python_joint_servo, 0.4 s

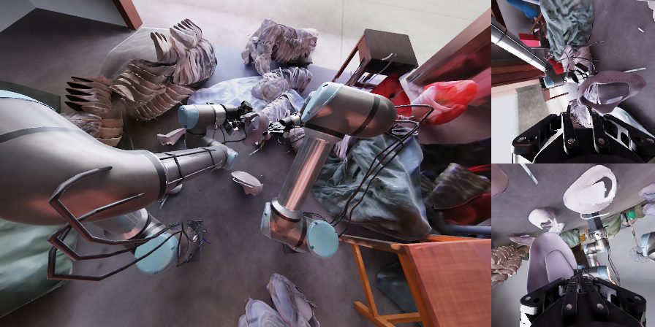R joints 66 -39 81 -39 -47 -162, 510 -153 278, -39 92 6, -85 -38 36, 5. L joints 55 -69 124 -203 -112 -63, 543 -72 404, 43 -76 -48, -2 53 -85, 37. Camera 84 2 953, 35 -6 -93, -7 -100 3
right.servo_j([1.149, -0.672, 1.422, -0.677, -0.820, -2.823])
right.gripper.move(0.005)
left.servo_j([0.959, -1.211, 2.162, -3.542, -1.953, -1.103])
left.gripper.move(0.037)

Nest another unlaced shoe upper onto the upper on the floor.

right.servo_j([1.196, -0.637, 1.357, -0.582, -0.787, -2.993])
right.gripper.move(0.000)
left.gripper.move(0.036)
